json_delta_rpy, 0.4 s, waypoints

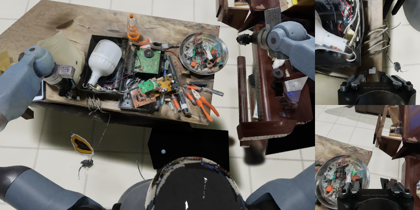R 652 -317 205, 58 9 -81, 15 -99 -1, 42. L 505 389 20, -3 -14 -99, -98 18 0, 25. Camera 44 48 1061, 36 -1 -93, -4 -100 0

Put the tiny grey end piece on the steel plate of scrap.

{"right": {"grip": 0.40}, "left": {"position": {"x": -1.1, "y": -1.4, "z": -7.7}, "rotation": {"roll": 0.0, "pitch": 0.1, "yaw": -0.3}}}
